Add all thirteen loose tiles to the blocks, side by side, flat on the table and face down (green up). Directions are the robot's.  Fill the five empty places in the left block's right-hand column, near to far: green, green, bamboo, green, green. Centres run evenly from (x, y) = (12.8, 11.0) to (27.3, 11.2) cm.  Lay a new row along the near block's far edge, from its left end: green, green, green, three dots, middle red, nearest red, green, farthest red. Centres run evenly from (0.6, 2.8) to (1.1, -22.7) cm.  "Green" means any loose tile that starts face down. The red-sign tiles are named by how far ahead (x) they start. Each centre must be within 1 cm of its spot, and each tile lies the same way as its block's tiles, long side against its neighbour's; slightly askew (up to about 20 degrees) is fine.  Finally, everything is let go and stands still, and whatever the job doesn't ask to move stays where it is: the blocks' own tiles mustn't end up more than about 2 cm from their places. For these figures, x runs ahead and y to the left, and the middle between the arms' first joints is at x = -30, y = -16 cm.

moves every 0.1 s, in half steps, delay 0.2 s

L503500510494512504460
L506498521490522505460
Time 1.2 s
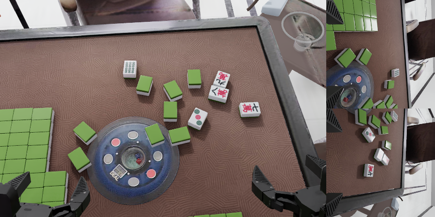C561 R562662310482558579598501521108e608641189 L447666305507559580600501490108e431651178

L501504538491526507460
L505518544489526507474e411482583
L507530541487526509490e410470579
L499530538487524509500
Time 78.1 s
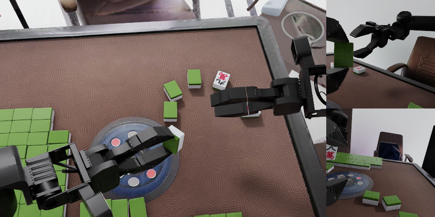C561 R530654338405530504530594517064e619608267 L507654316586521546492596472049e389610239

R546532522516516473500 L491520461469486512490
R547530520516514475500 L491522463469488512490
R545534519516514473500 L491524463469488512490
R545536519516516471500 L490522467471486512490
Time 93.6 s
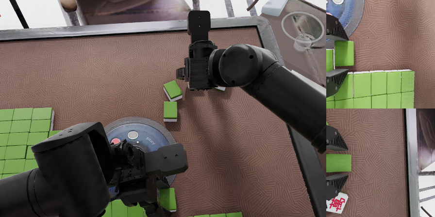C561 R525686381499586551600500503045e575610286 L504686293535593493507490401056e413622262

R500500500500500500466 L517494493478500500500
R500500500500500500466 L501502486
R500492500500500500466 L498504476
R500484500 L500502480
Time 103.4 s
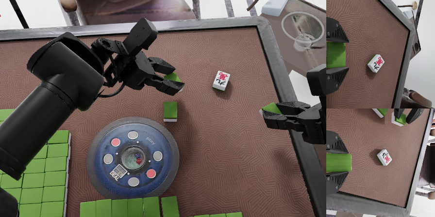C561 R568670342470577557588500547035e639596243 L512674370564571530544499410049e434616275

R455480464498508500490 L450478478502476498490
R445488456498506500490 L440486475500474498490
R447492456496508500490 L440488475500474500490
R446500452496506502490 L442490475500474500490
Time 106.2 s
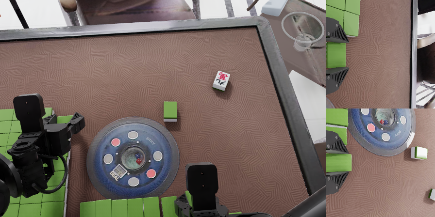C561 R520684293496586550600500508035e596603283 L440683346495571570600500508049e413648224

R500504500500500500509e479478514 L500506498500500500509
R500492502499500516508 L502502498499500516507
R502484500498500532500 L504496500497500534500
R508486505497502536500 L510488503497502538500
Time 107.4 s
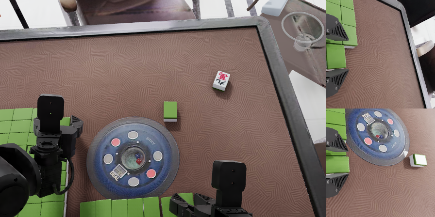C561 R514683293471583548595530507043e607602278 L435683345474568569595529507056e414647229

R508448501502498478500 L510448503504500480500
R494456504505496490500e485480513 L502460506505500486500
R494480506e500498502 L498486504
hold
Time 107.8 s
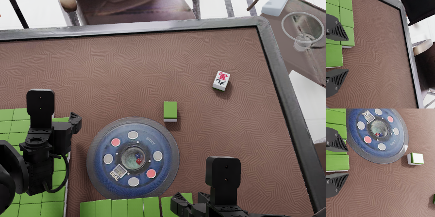C561 R515676293478585549597521508043e605599281 L436676345480569570598521507056e413646229

hold
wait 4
R505492510502504498506 L508492503496510500506
R508482525504508496506 L518484503494520502506
R511480545506508496505 L530480506496524502505
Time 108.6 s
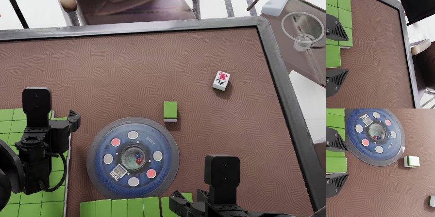C561 R516676293478584549598521508044e605598281 L437676345482570569598520505057e412646230

R515482561506508496500 L546486506494524502500e474466530
R521486570506508496500 L550490506494524502500e475464534
R521486572508508497500 L545492509496524502500
R523490572508508495500 L550496508494524502500
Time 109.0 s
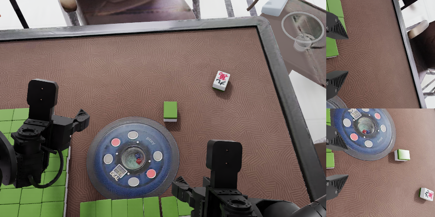C561 R519673302484584552598517503049e605595281 L444673346494572569597520488062e408640235

R523492570508508495500 L550498506494524504500
R523492570508510497500 L550498506494524502500e483460535
R523494570506510496500 L550500506494526502500e481456535
R523496570506508496500 L546500507496524504500
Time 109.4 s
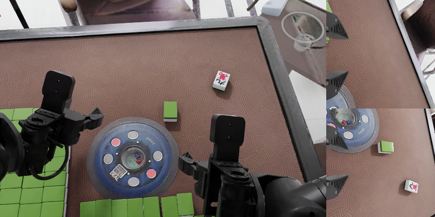C561 R523672315489582557599514498049e607591281 L455672347505575566593520470062e406635241

R523494570508508497500 L550500506496524502500
R523496570506510494500 L550502506494524502500
R521498570506508496500 L550502506494524502500
R519496570508508497500 L552502506494526502500e503462538
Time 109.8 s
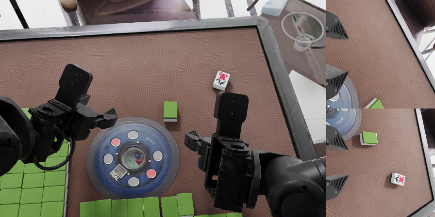C561 R528672330496580561599511492049e607589281 L466671349518578560585519451062e405627249

R523498566506508494500 L552502506494524502500e505460538
R519498568506508496500 L546504507494524504500
R521498570508508497500 L550504508494524502500
R521502568508508495500 L552504506496524502500
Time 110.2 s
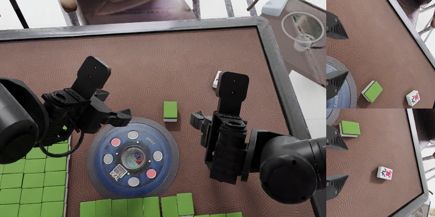C561 R532672341501577564599509488049e605589282 L475672350527580554576517437062e406621255

R521504564506508494500 L550506506496524502500
R521506564504508496500e486516505 L552508506494524502500
R521506566506508496500e486520505 L550508508494524502500
R519506564506508496500 L550508508494524502500
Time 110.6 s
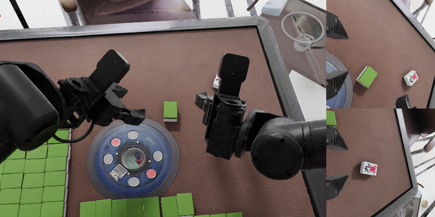C561 R537672355507574567598506482049e602589284 L486673351535582545564514424062e409616262

R517508562506508496500 L548510506494524502500
R516508555506508496500 L548510506496524502500
R515510545506508494500 L542512507496524502500
R508506525502504496500 L524508504496514502500
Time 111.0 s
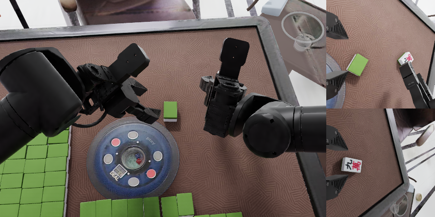C561 R541674367513571569597505477049e598592285 L496674352543584534549511413062e415612268

R507506519502504498500 L516508505496512502500
R508506525506508496500e484520503 L522508504496520502500
R503504516504504496500e488518501 L516506503498514502500
R501506510502504498500 L510506503498514502500
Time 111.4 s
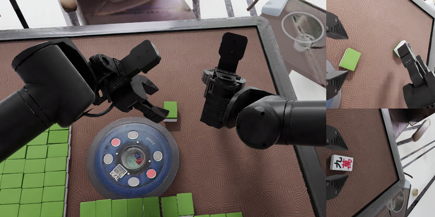C561 R543675374519568571596503472049e594594286 L503676352547585524534508406062e421609273

R505502516506506496500 L514508503496520502500
R503504516506508496500 L516510503494522502500
R503508512504508496500 L512510503494522502500
R503504508504504496500 L504506504498512502500
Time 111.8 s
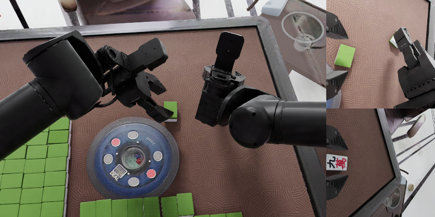C561 R544676376522566572595502469049e591597287 L506676352549585516523505403062e425607275

R503504508504504496500 L504506504498514502500
R503506510504506496500 L508508503496522502500
R501510508506508494500 L506512504496522502500
R502510506506508494500 L502514504494522502500
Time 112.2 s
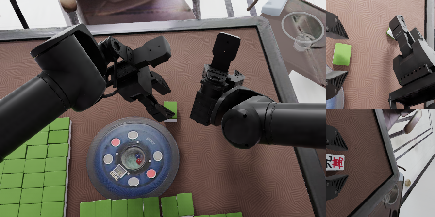C561 R545677378527563573593501464049e587599287 L508678352551586505507502400062e432606278

R500508502 L498510504496512502500
L498504506
L498500504
hold
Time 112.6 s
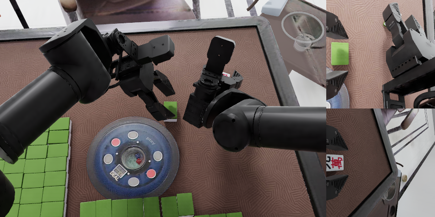C561 R545678379531561573592500461049e584601288 L509679352551586498497499400062e439606280

hold
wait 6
R500508500 L502508502500498500500
R500516500 L506516502
R498526500 L504524500
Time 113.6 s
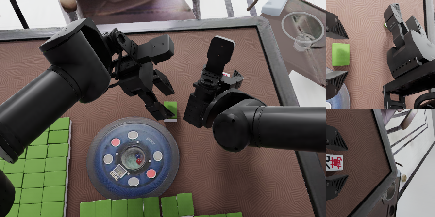C561 R545678379532560574592500461049e583602287 L508680353550586499498500400062e440606280

R498528500 L500528500
R500526498 L498528500
R500522498 L500524498
R500514500500498500490 L500514498500498500489
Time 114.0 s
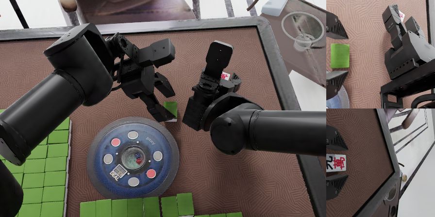C561 R545683379531560574592500461049e582604287 L509684353550586499498500400062e442608280

R498508500500498500490 L498508498500498502489
R500504500500500500460 L498504498500500500460
R500502500500500500460 L498502500500500500460
R500488500500500500466 L496488500500498500460
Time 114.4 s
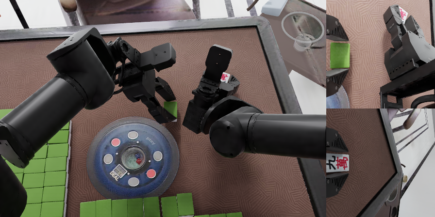C561 R545685379531560574592500461035e581605287 L509686353550587499498500400048e442608280

R500474498500500500466 L496474502500498500460
R500448502500500500466 L500450502500500500460
R498432504e530472502 L502434500
R498450506e522484500 L502454502
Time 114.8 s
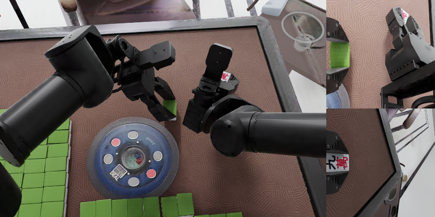C561 R545682378532560573592499461035e582604287 L509683353549587499499500400048e441607280

R498482504 L500482502
hold
hold
L488490499500484498490
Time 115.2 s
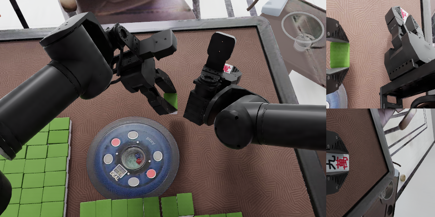C561 R545675379532560574592499461035e585601287 L509676353549587499498500400048e437604280

L476480500500468498490
L460476499500464500490
L454478496500466500490
L444484498500464498490
L442488500500464498490
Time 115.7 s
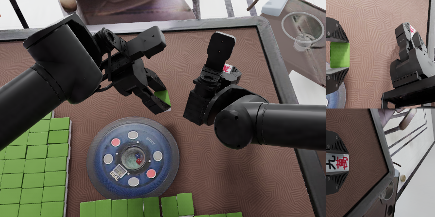C561 R545675379531560574592499461035e585601287 L502673354548587510521500402049e428604277

L442492498500464500490
L444492498500464500490
L442494500500464498490
L440494501500464498490
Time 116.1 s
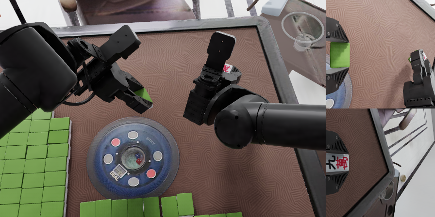C561 R545675379531560574592499461035e585601287 L490671354543587523547500412049e417605272

L440496499500464498490
L442496500500464498490e482540471
L438498499500464498490e488542471
L440500499500462498490
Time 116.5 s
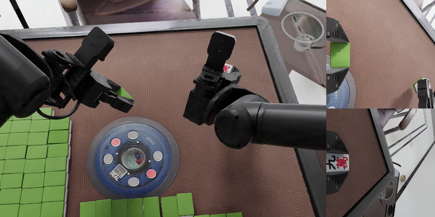C561 R545675379531560574592499461035e585601287 L475671354534587535571500430049e411612265

L438502501500462498490
L442502500500464498490
L442504500500464498490e490524475
L442504500500462498490e486516475
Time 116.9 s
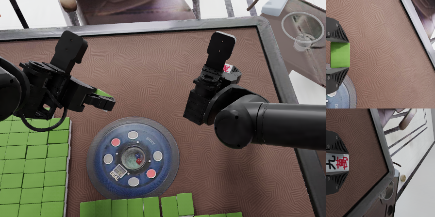C561 R545675379531560574592499461035e585601287 L462671354523587544588501452049e409619260

L427510504500460500490
L434512503500462498490
L440516499500462498490
L448518500500462498490e488514473
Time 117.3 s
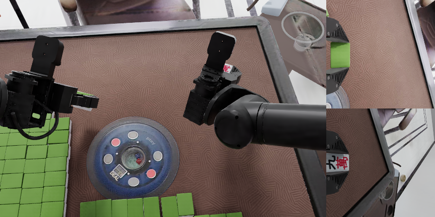C561 R545675379531560574592499461035e585601287 L451672354512587548597501474049e408624255

L460522499498462498490e492514477
L462528497498464502490
L488540495498480500490
L502546496
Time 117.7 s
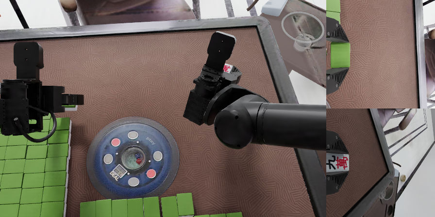C561 R545675379531560574592499461035e585601287 L440675355499587550600500502049e407628251

L505540492
L503536484
L503524488
L498516494
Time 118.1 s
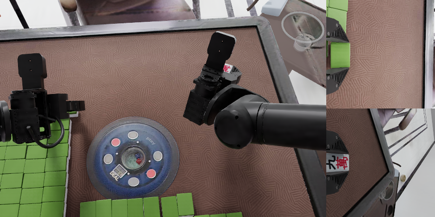C561 R545675379531560574592499461035e585601287 L440683354496587549600500508049e408632248

L498508500502500500514
L498504500500500500508
L500498496499500516507
L500490498497500534500
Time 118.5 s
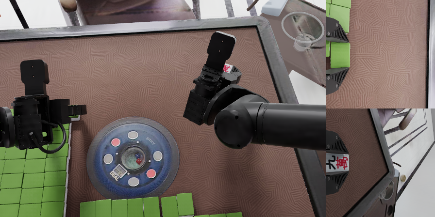C561 R545675379531560574592499461035e585601287 L440686353496587550600500507052e409633247

L510486507497502538500
L505486514497502538500
L487494509498502522500
L480498500
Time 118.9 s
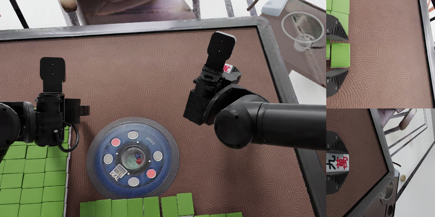C561 R545675379531560574592499461035e585601287 L439684353476584548597523508056e412633251

L466500497
L474500498
L486496499
L494492500
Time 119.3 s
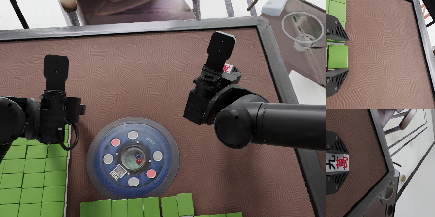C561 R545675379531560574592499461035e585601287 L435684354472583548596529507056e413632253

L504470500501500490500
L508448501502500480500
L496460504503498488500
L494486504
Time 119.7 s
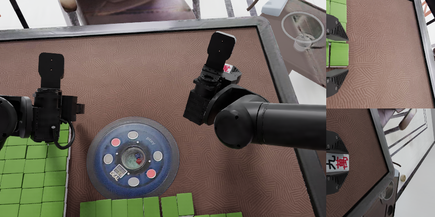C561 R545675379531560574592499461035e585601287 L436680353477585548597523506056e412631253

hold
hold
R495488492497500518490 L506486496505506486511
R489474483491502533490 L513474491512512473511
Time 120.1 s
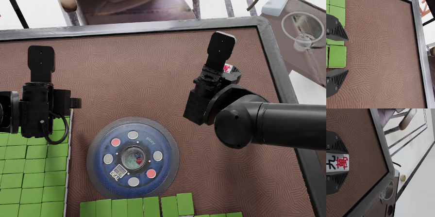C561 R545675379531560574592499461035e586600287 L435677354479585549598520507056e410630252

R482460473489504537490 L513460483516512471509
R469458462491504537490 L526458474514514471500
R461462455491504539490 L536460471514514469500
R464468451489504539490 L534460471514512469500
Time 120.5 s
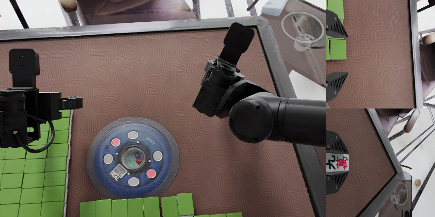C561 R542670374518570569590517459035e594598285 L440671352499583556600501499067e403629245

R464470449489502539490 L536464469514514469500
R462472449489502537490 L535464469514514469500
R462474449489504537490e536524475 L535468469514514471500
R462474449489504539490e534528473 L536468469514514471500
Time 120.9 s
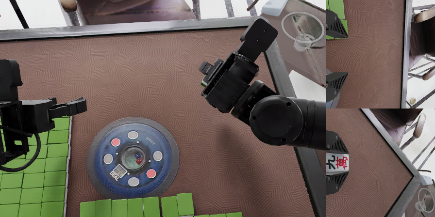C561 R534663364499578563581538455035e604598281 L449663346525573563597478487067e397630233

R462478447487504539490 L539470467514514469500
R462476449489504537490 L539470467514512469500
R460476449489502537490 L539472465512512469500
R462478447489502537490 L541470467512514469500
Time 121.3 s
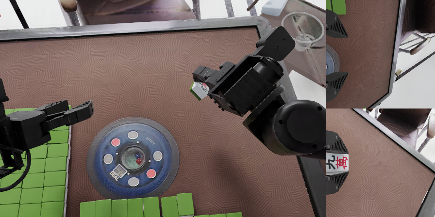C561 R526657354478579557567554449035e611601276 L457655340547557567587459474067e395632222

R464476449489504537490 L540472469514514469500
R462478447487504539490 L542472469514514469500
R460478449487504539490e519542465 L545474467512514469500
R462480449489504537490e513550463 L544472469512514469500
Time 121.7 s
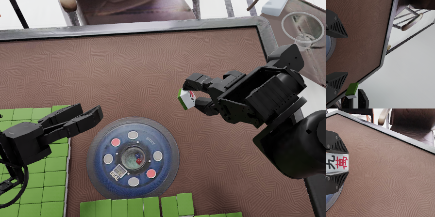C561 R517652344458575551548566443035e616605271 L466648333566537566572444460067e397636213

R458482449487504537490 L546472469515514467500
R460482449487502537490 L548476472513514467500e540536481
R459480455489502537490 L548482474510514469500
R463486457487504537490e492574447 L546480477512514469500
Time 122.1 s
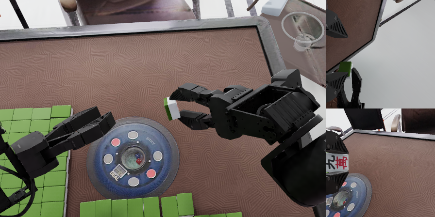C561 R508647333439564547527572436035e618614264 L476641327579513560552434446067e402641208

R465490465487504537490e484586441 L541490485513514467500
R466496471485504539490 L537496491513514467500
R475500484490502523490 L536504501507506483500
R480504494496502506490e469544484 L537508509
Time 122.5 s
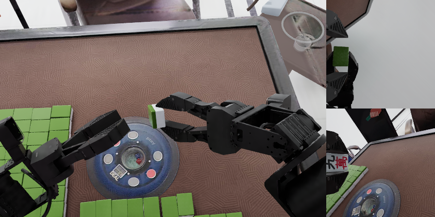C561 R500642326425549544506572431035e617625255 L485638322585488551530430434067e410648207

R486500499e465542485 L534504507
R490500495 L528504506
L518504503500500500485
R500504500e485522485 L510502503500500500485
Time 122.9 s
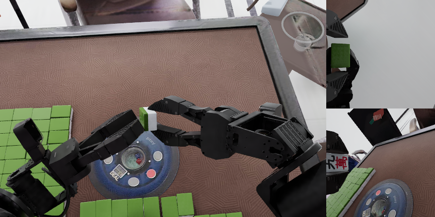C561 R497642325422545543501570429035e613633251 L492639323585483550525431433067e416651209

Re479528480 L504502502500500500460
R498504498 L502500502500500500460
R498502498500500502514 L500502502500500500460
R498502498500500502510 L500500502500500500460
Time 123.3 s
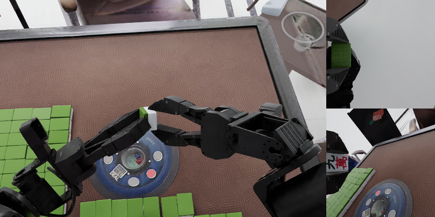C561 R497642325422545543501570429035e611636249 L494639323585483549525431432049e417652210

R506504500500500500520e491516485 L496500502498500500460
R514506501498500500515e494516479 L494498500
R526510504498500502510 L486496499
R536512507 L480496496
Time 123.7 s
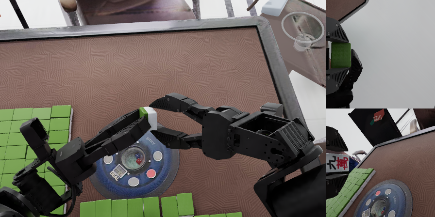C561 R497642325422545543501571429049e610637248 L494639324585483550525430433049e417652210

R535512509 L487506485505506512490
R526510506e496514480 L496516476508514525490
R524508504e492518477 L516524469508516529490
R526506504 L535530465508516529490e483488509
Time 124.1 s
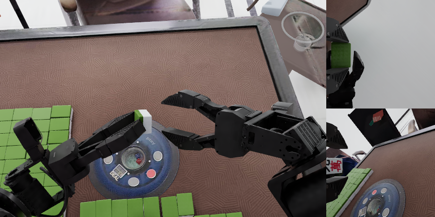C561 R503643326421545543501571429055e613637244 L492640322588488547527433431049e414650210

R530504504 L547536461508516527490
R530506504 L545534465508516527490
R530506504e496512478 L547536463508518529490
R532506502e490516475 L547536465508518529490
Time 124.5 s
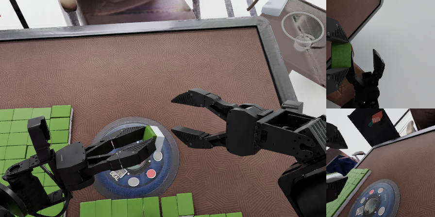C561 R508642327421544543501571429055e613639240 L498648315593504537533443424049e409647213

R530504504 L549536468508516529490
R532504504 L546536469508516529490
R532504504 L547536467508518529490
R532506504e491514481 L546538469508516529490
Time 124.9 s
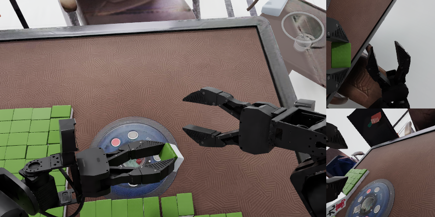C561 R514642327421544543501571429055e614640236 L507656308594523527535455418049e407645218

R532506502e484518479 L546536469508516527490
R528504504 L546536469508518527490
R530506504 L542532475508518529490
R530506502 L536526479510516529490
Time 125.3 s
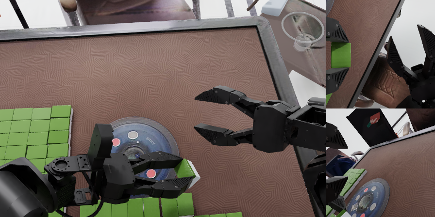C561 R520642328421544543501571429055e613641233 L516665302589541518533467412049e408644225

R532508502e485514483 L527518484510516527490
R532510504e477520482 L523516486508518527490
R526508506 L517510491508518529490
R524508504 L515504491508518529490
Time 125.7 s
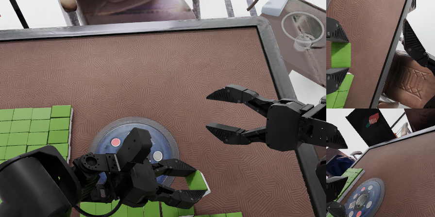C561 R526642329421545543501570429055e613642230 L522672298579561510528480406049e412641238

R518510499 L513504493510516527490
R516512499e481516490 L511508493510516527490
R510510501e472520494 L506504494505512516490
R506508502 L506502496505510514490
